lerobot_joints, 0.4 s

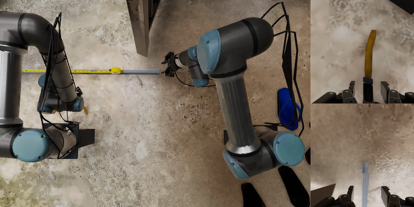R joints 111 -25 115 -190 -62 -67, 410 -23 130, 0 49 -87, -100 -1 -1, 53. L joints 86 -7 136 -208 -101 -43, 230 519 20, -20 -16 -97, -64 77 0, 48. Camera 82 4 1352, 10 2 -100, 1 -100 -1
{"right_j1.pos": 110.6, "right_j2.pos": -25.5, "right_j3.pos": 114.7, "right_j4.pos": -190.5, "right_j5.pos": -62.5, "right_j6.pos": -67.3, "right_grip.pos": 60, "left_j1.pos": 85.7, "left_j2.pos": -6.7, "left_j3.pos": 135.5, "left_j4.pos": -207.8, "left_j5.pos": -100.5, "left_j6.pos": -43.0, "left_grip.pos": 55}

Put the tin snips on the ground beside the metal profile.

{"right_j1.pos": 110.6, "right_j2.pos": -25.5, "right_j3.pos": 114.7, "right_j4.pos": -190.5, "right_j5.pos": -62.5, "right_j6.pos": -67.3, "right_grip.pos": 60, "left_j1.pos": 87.7, "left_j2.pos": -17.9, "left_j3.pos": 140.6, "left_j4.pos": -201.3, "left_j5.pos": -100.1, "left_j6.pos": -41.0, "left_grip.pos": 55}
